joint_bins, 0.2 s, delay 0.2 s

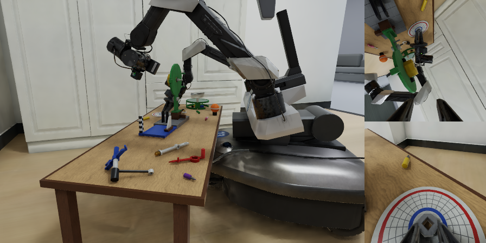R joints 3 136 -63 -34 31 -40, 459 -221 316, 45 55 -71, 78 -63 0, 22. L joints -11 117 -85 8 -76 -97, 412 103 582, -3 -99 -15, 90 -9 42, 30. Camera 76 1048 600, 21 -95 -25, -98 -21 0

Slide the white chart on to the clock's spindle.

128 122 132 130 128 126 0 122 120 143 111 137 113 81
